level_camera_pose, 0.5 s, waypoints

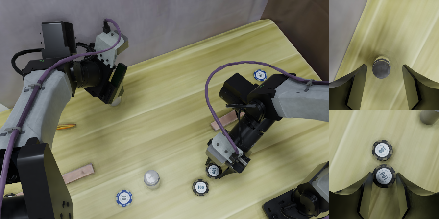R 122 659 159, -58 58 -57, -71 0 71, 39. L -136 617 370, 47 72 51, 75 -2 -66, 60. Camera 702, 0 90 43, 100 0 0
R531665290442558443429500571039 L466654342547572551575498434060

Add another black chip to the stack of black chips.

R530663288441555441429501571026
